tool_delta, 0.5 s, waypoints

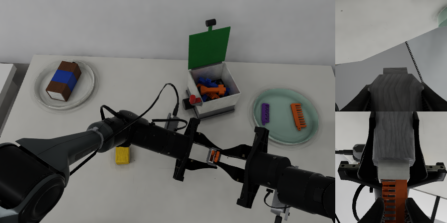R 110 507 188, -65 62 44, -28 34 -90, 20. L 106 592 223, 91 39 -15, 29 -35 89, 39. Camera 688, 0 86 51, 100 0 0

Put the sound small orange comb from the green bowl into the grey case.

R494500496499498499480 L503502498499501499461
